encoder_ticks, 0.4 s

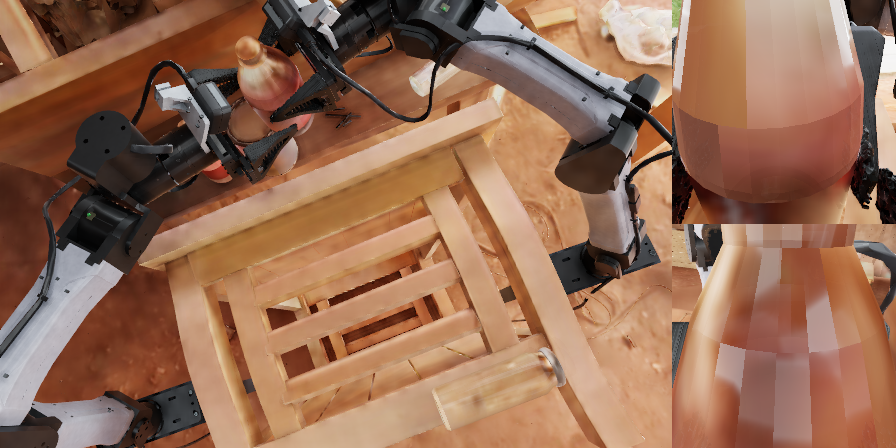R joints 40 122 134 -31 -62 -20, 309 20 399, -23 96 -15, 97 24 6, 69. L joints -44 94 85 5 30 7, 306 22 380, 27 -96 -6, -96 -26 -9, 93. Camera -9 -8 890, 26 0 -97, -32 -94 -9
2507,3433,3574,1697,1344,1818,69,1542,3116,3015,2108,2384,2128,93

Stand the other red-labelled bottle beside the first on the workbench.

2506,3430,3575,1696,1336,1817,53,1520,3192,3065,2096,2348,2119,94
